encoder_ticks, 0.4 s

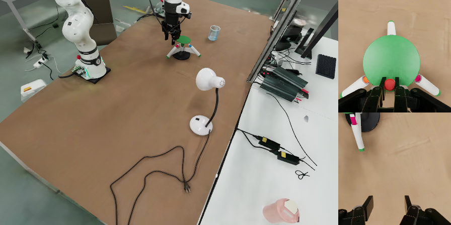R joints 26 -7 4 -127 0 120 -39, 436 -281 283, 0 0 -100, 94 -34 0, 57. L joints -52 19 -10 -119 41 143 -101, 363 7 155, 41 -2 -91, 14 -99 9, 18. Camera 862 -1159 882, -23 54 -81, 88 48 7
2346,1969,2090,599,2047,3410,1599,57,1457,2264,1934,693,2517,3670,901,18

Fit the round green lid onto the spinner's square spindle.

2346,1969,2090,599,2047,3410,1599,56,1446,2309,1927,755,2499,3596,931,0
